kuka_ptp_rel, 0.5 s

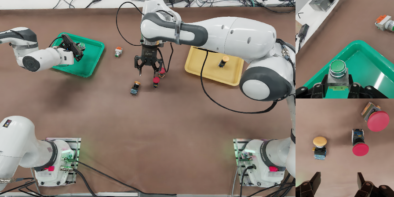R joints 37 52 14 -62 16 95 54, 392 45 139, -54 9 -83, -17 -99 0, 68. L joints 75 60 -67 -131 144 157 -42, 604 450 94, 71 -25 -66, -66 -57 -49, 36. Camera -12 32 936, 33 2 -95, 0 -100 -2

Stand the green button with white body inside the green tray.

R: PTP_REL {A1 1.82, A2 3.27, A3 0.43, A4 3.13, A5 1.94, A6 2.37, A7 5.28}
R: GRIP(68.3)
L: PTP_REL {A1 2.70, A2 8.32, A3 -0.02, A4 3.56, A5 -0.99, A6 0.36, A7 -6.39}
L: GRIP(0.2)
